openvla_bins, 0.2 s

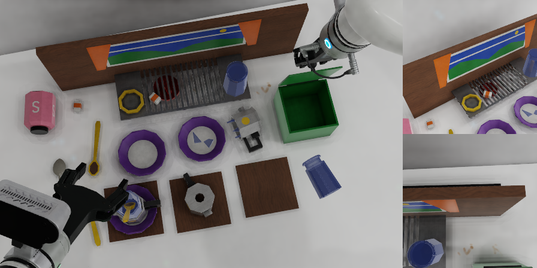R 186 -124 835, -4 6 100, 98 -18 5, 28. L -152 70 753, 28 -46 84, 93 35 -11, 62. Camera 929, 0 -29 -96

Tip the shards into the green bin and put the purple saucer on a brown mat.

128 124 109 129 128 126 116 128 128 128 128 128 128 255
